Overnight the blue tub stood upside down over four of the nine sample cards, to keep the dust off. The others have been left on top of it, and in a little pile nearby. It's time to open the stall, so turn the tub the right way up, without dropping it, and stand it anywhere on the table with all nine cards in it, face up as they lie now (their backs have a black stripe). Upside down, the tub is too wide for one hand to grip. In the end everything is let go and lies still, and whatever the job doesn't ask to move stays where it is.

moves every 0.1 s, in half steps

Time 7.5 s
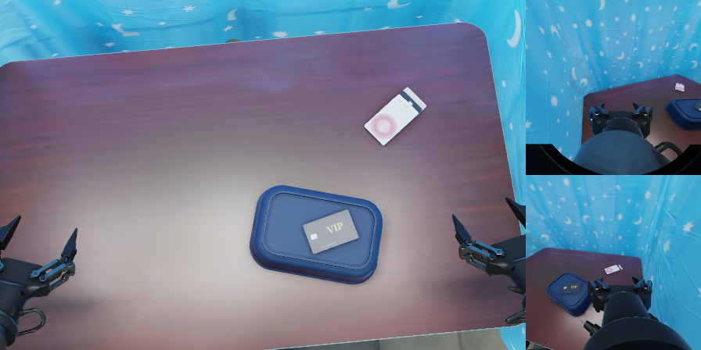C578 R580750291476560577595500530090e602680145 L414745284516555582598502479090e422707138

R482508498497486494482
R464516496493472487482
R456520497492466483487
R454520497492466483500
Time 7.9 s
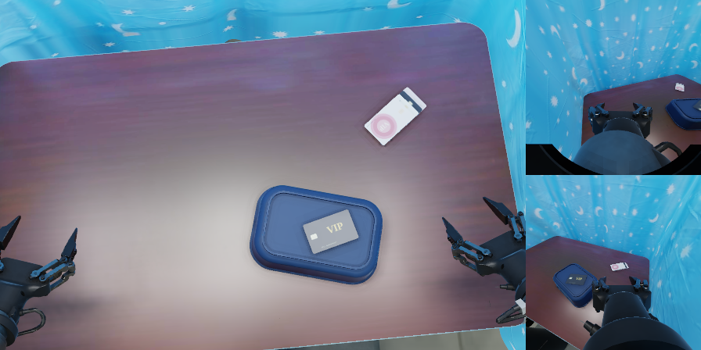C578 R574753291469565569588493546073e610678151 L414745284516555582598502479090e422707138

R452520497492464485500
R452518497492464485500e575470572
R456520497492464483500e574468580
R452522495492464483500
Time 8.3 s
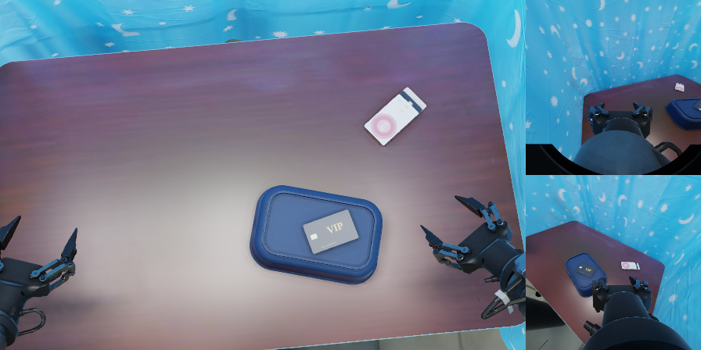C578 R565757290461573556574488566073e623673164 L414745284516555582598502479090e422707138

R452520495492464485500
R452518497492464485500
R454518499494464483500e557474611
R452518499494462483500e552470620
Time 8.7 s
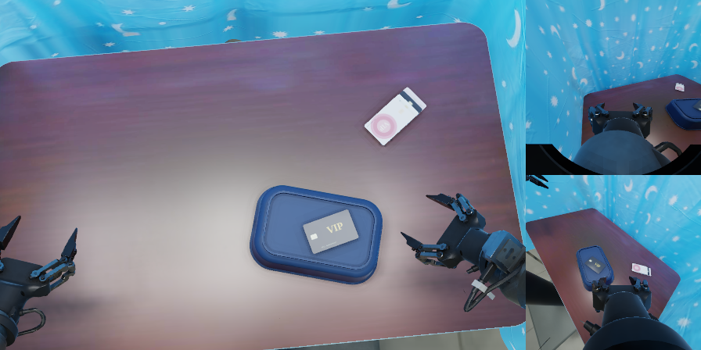C578 R557760289458579544557485581073e633670180 L414745284516555582598502479090e422707138

R452522495492462483500
R452520497492464483500
R452518499494464485500
R450516497494462485500
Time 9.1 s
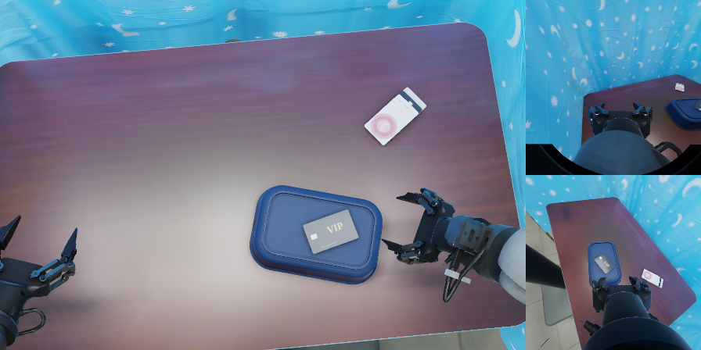C578 R547765288458587527531485594073e640665207 L414745284516555582598502479090e422707138

R454518497492464483500
R452518497492464483500
R452520499494462483500
R454520497494462483500
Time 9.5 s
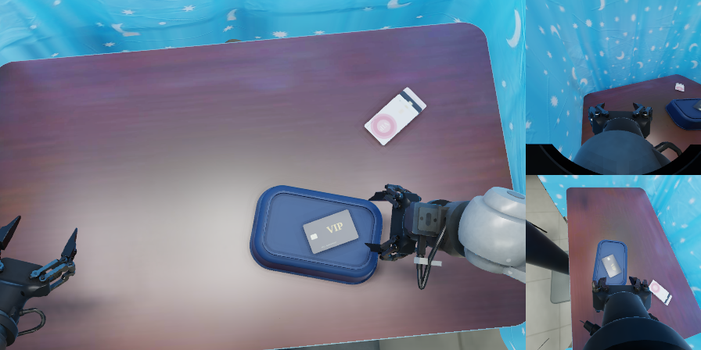C578 R539769287464592513506489599073e638660235 L414745284516555582598502479090e422707138

R454520495492462483500
R454520497492464483500
R456522499494464483500
R460522498494466485500
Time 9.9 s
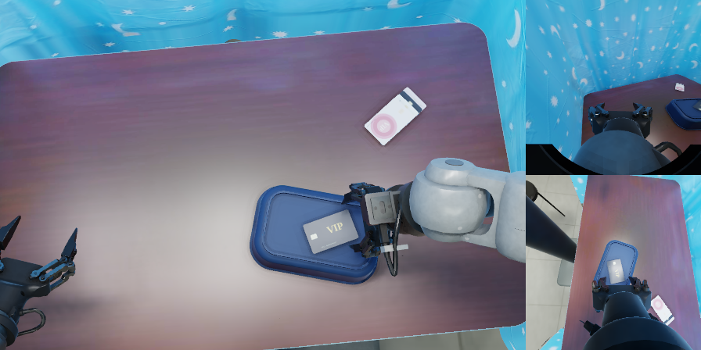C578 R531773286473596500481495598073e628655260 L414745284516555582598502479090e422707138

R472516497495476489500
R480516500497486494500e451470561
R486520499498490496500e455470550
R494518503501492494500
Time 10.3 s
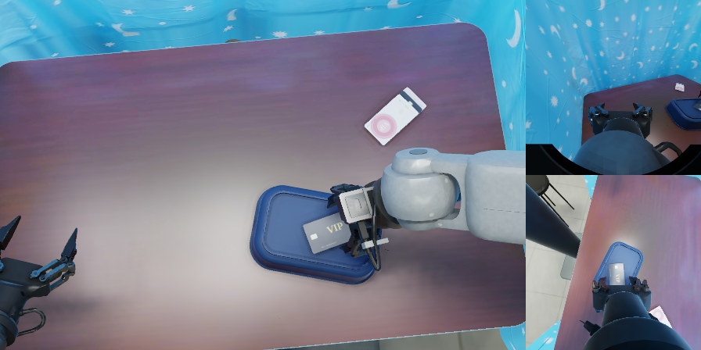C578 R527776285477597495472498596073e618651272 L414745284516555582598502479090e422707138

R494514501498494496500
R492512501498494498500
R492512499e465474530
R492510499500496498500e460468532
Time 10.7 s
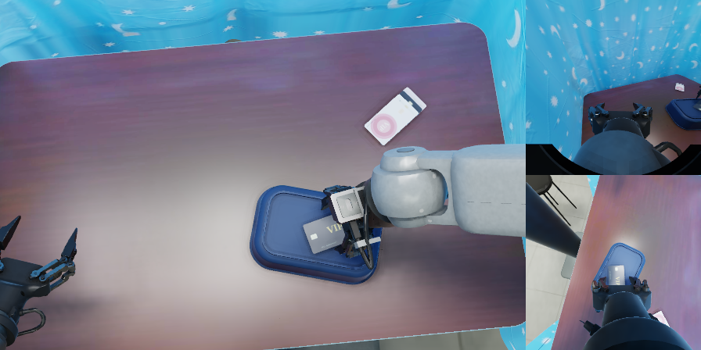C578 R525779285478597493469500595073e614649277 L414745284516555582598502479090e422707138

R500510504501494494500
R496506504500494498500
R498504502
Re487488509
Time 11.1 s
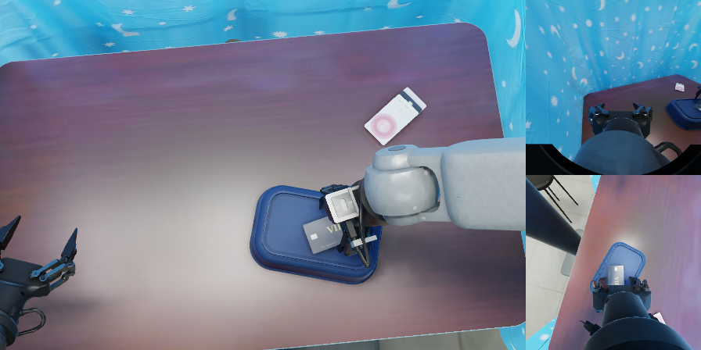C578 R524780285479598493466500594073e610647280 L414745284516555582598502479090e422707138

Re487488507
hold
hold
hold
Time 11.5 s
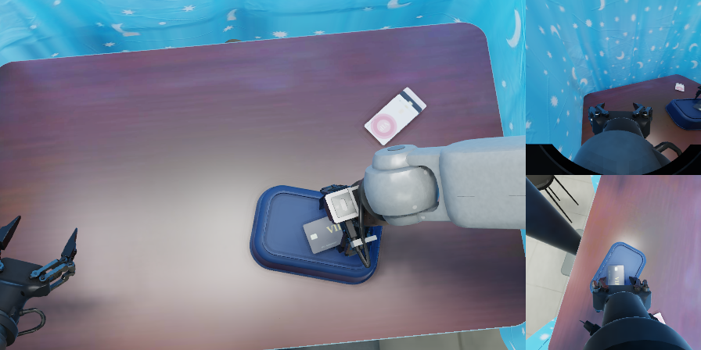C578 R525780286480598493466500594073e609645280 L414745284516555582598502479090e422707138

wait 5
R500504496
R503506492
R505510488e485486508
R505508490e479478512
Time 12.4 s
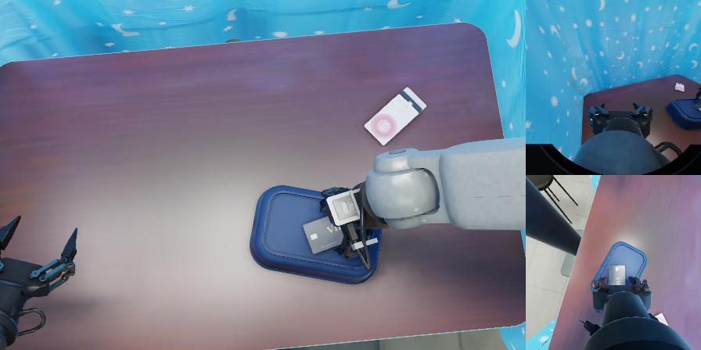C578 R525781285479598493467500594073e608644281 L414745284516555582598502479090e422707138

R504504496
R500504498
R500506498
R500508496e474482513
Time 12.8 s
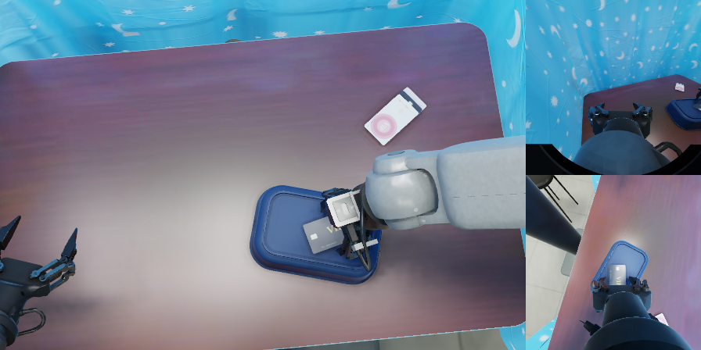C578 R525782284479598493467500594073e605642282 L414745284516555582598502479090e422707138

R500508498e470478517
R506506501
R502506502
R500506500
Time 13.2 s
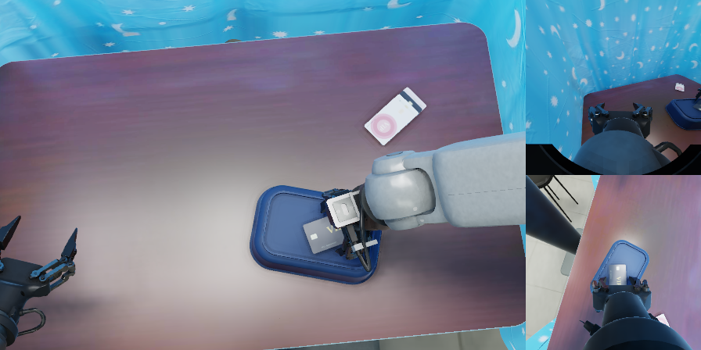C578 R525783285480598493466500594073e602640284 L414745284516555582598502479090e422707138

R500508498e477488512
R500508498e472484513
R504506500
R500500500
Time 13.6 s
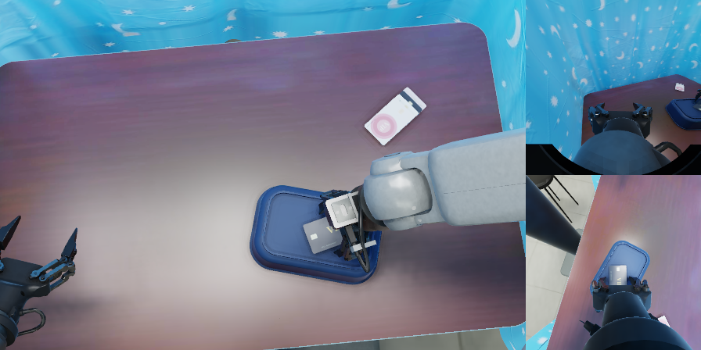C578 R525784284479598493466500594073e599638286 L414745284516555582598502479090e422707138

hold
hold
hold
R500500500500500500493
R500500500500500500493
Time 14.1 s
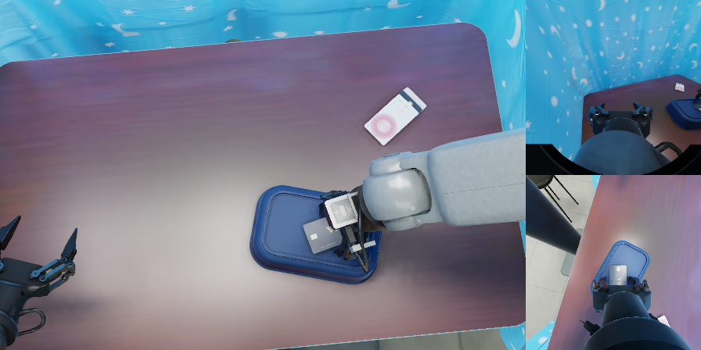C578 R525784284480598492466500594070e598638286 L414745284516555582598502479090e422707138

R500500500500500500486
R500502502500500500486
R502502504500500500486
R502498502500500500486
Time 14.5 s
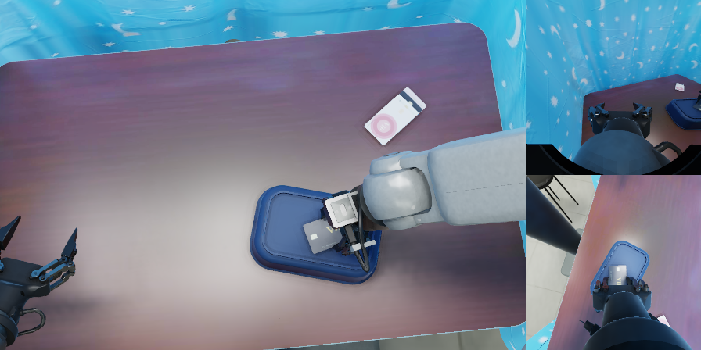C578 R525783284480598492466500594054e598638286 L414745284516555582598502479090e422707138

R502498498500500500486
R500498500500500500487
R500500498500500502493
R500500500500500502493
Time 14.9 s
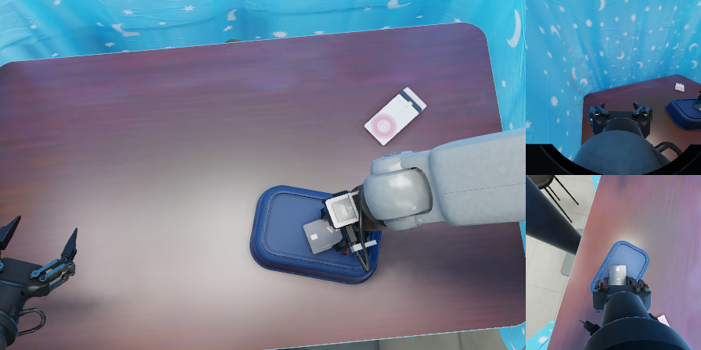C578 R525783284479598493466500594053e599637286 L414745284516555582598502479090e422707138

R502490500500500500493
R500482500
R498476498
R498476498
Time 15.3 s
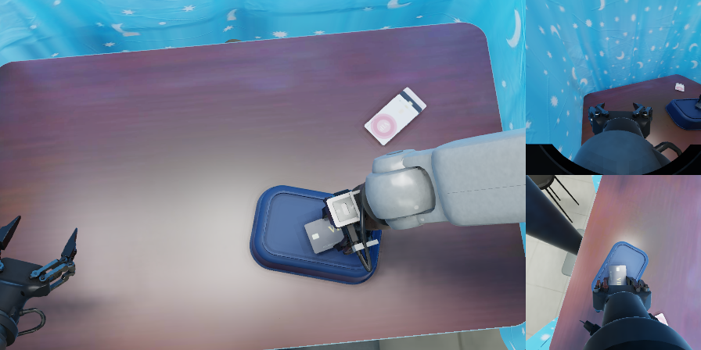C578 R525780284480598493466500594053e599635285 L414745284516555582598502479090e422707138

R498484500e492478497
R498494502e490484501
hold
hold
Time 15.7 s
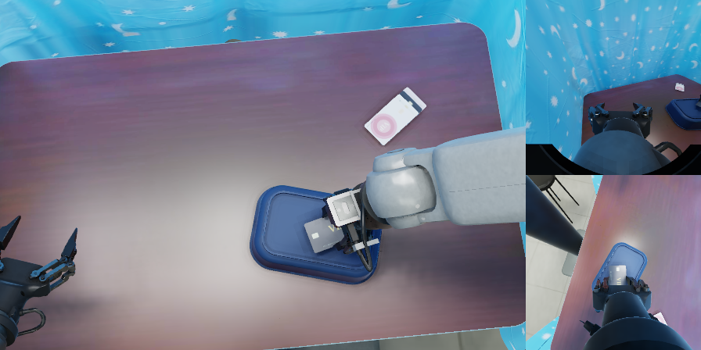C578 R525779284480598493466500594053e598633284 L414745284516555582598502479090e421707138

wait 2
R515496526500496500490 L516508504498510502500
R531492551500492500490 L531516507496520504500
R541490571502492498490 L537520510493524505500
R541490571502492498490 L537520510493524505500e423476524
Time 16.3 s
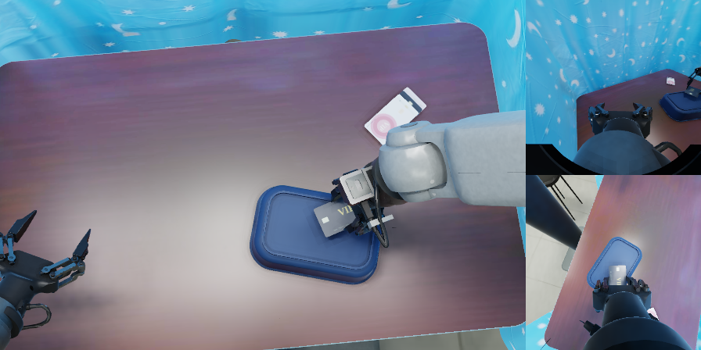C578 R530777293480598491460501592053e599630283 L420747286525558577594504466090e412706141

R541492571502490500490 L539520510493524505500e421472528
R541492571502490500490 L538524506493522505500
R541494569502492498490 L538522506493522505500
R541494569502492498490 L539520508493524505500e429478543
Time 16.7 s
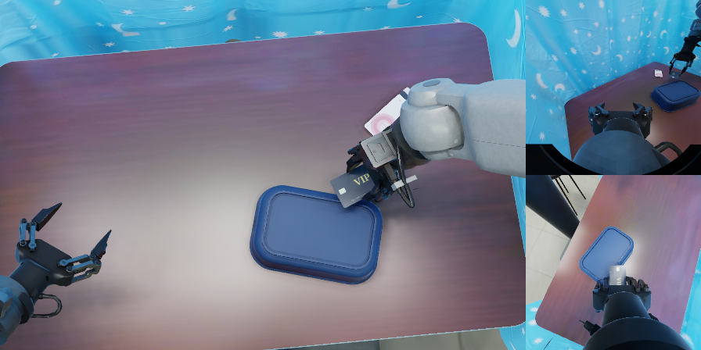C578 R537776306480597490453500588053e599628282 L428751288535563570587506451090e398702148

R539496566500490498490 L537520510493524505500e425474548
R541504569500490498490 L537522508493524505500
R539514566500490498490e501526512 L537522508493524505500
R540520560500492498490e501532512 L537520508493522505500
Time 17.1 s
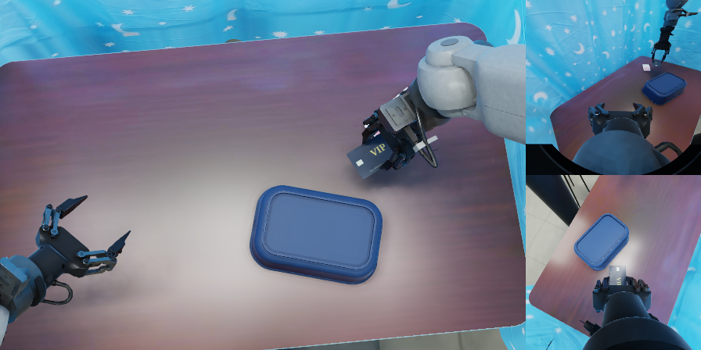C578 R545776319482598488446500584053e598631284 L436755289544567560577506437090e385698159

R534526560500492500490 L535520510495522506500e437472566
R538532558500490500490 L537522508495524506500e434464575
R536536556500490500490 L535524508493524505500
R535540554500492498490 L535520508493524505500
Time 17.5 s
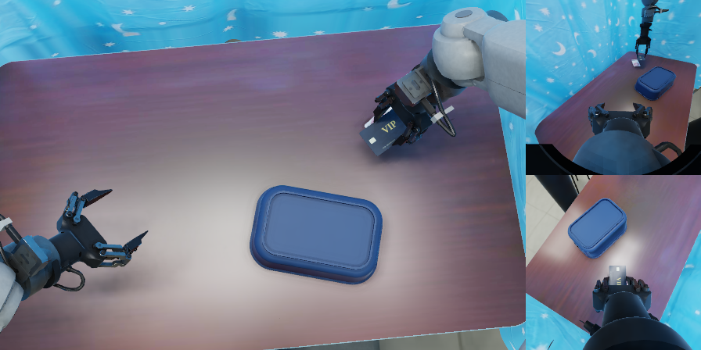C578 R552782331482598487441500580053e596637287 L443759291550571549565506425090e373693174

R533544552500490498490 L535520508493524505500
R529542545500490498490 L533518508494520503500e459466584
R521530528 L521512506496512502500e469468561
R512530517498496498490 L514512505498512504500
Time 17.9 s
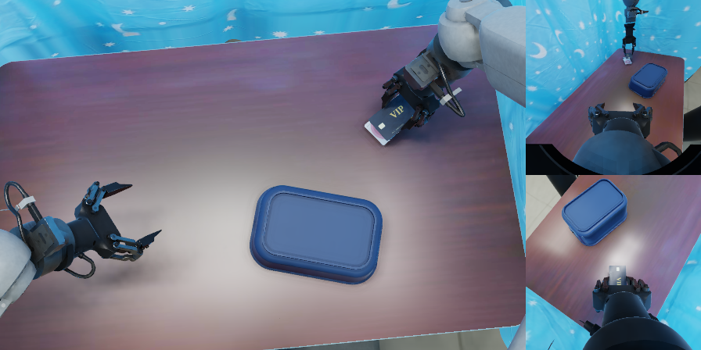C578 R557788339483598487437500577053e592645291 L449762292554574540555505417090e366688188

R509532513 L518512504498512504500
R509534511500496500490 L515510506498510504500
R507528507 L514508503498508502500e495504530
R506524505 L512506503498508502500e495498528
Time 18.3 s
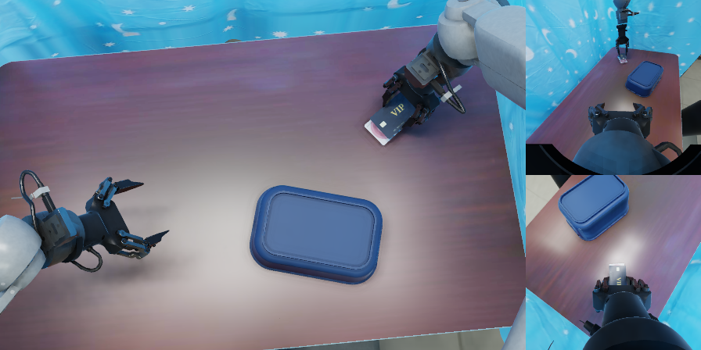C578 R558794341484598486435500576053e590650293 L452764293556575535549505413090e366690194

R504518504500498500490 L508506503498506502500
R504516504 L506506503
R504514504 L506504503498504500500
R502514504498498500490 L506504501
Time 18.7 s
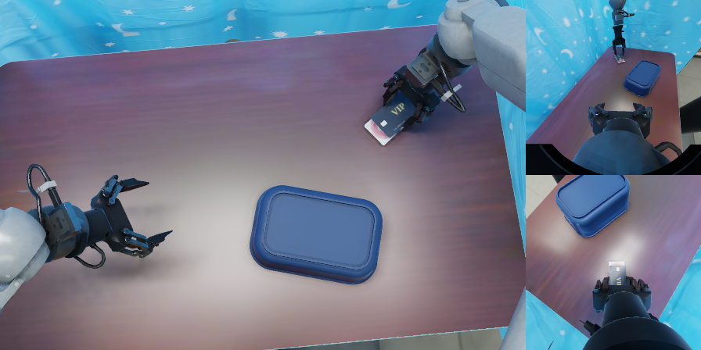C578 R559796342484598486434500575053e589652294 L454764293556576532546504411090e366691196

R502514502 L504504504500504502500e496496518
R502510502 L504504500e494490515
R500506498500498500517
R498504498500498500517
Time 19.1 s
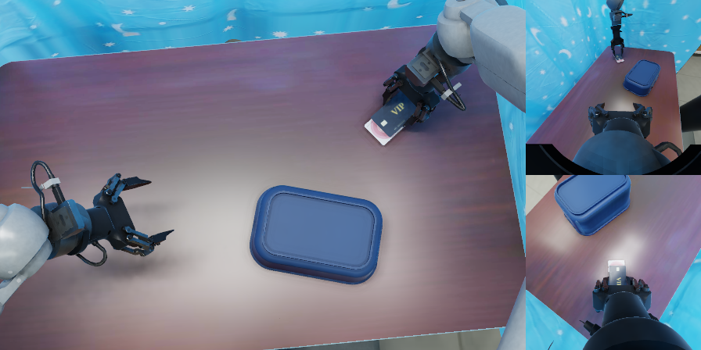C578 R559798343484598486434500575060e588654294 L454765294556576531544504411090e365690198

R498504496500500500513e508508497
R498504496e508508497
R500504496
R502502496
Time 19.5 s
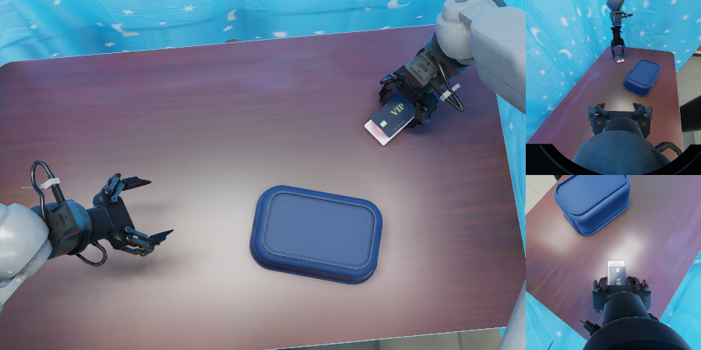C578 R559798343484598486434500575068e589655294 L454765294556576531545504411090e365690198

hold
hold
hold
hold
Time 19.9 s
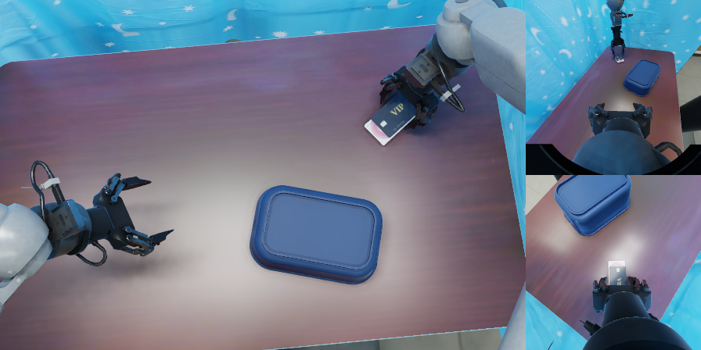C578 R559798342484598486434500575068e590654294 L454765294556576531545504411090e366691199

hold
hold
R501482476497508506500 L514512499500508498472
R499464452497518512500 L526522499498516498472
R503462456497518510500 L524522501498514498481
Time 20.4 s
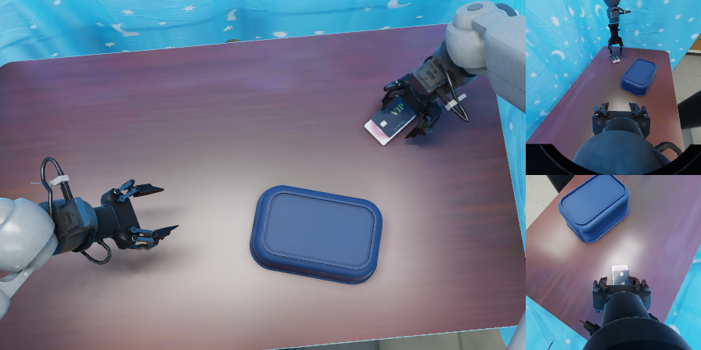C578 R559795336479597485439499579068e596651290 L458768293559576527538503408065e367695201

R505472450497520514493 L526520505500514498495
R502480438496524518493 L530526501498518498500
R508488445497522514486 L526522501498514498500
R506490444497522514486 L524522503500514498500
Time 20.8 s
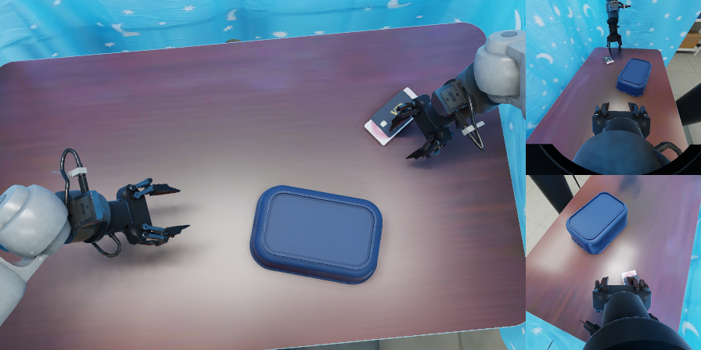C578 R559791326468594487452495587057e607648282 L463772294563575520528502404062e370702205

R502490438496526518486 L530524499500518498500
R508494443495522514486 L526522499498514498500
R508494443495522514486 L524522501498514498500
R502492440496526518486e568512425 L528526501498518498500
